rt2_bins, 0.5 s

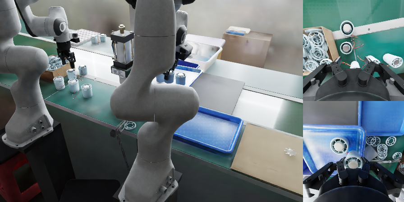R 517 -119 133, 0 12 -99, -100 1 0, 52. L 399 485 100, -1 -1 -100, -18 -98 1, 78. Camera -515 -587 744, 72 40 -57, 48 -88 -1

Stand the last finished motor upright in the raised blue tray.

0 128 128 128 128 128 128 219 128 128 128 128 128 128 21
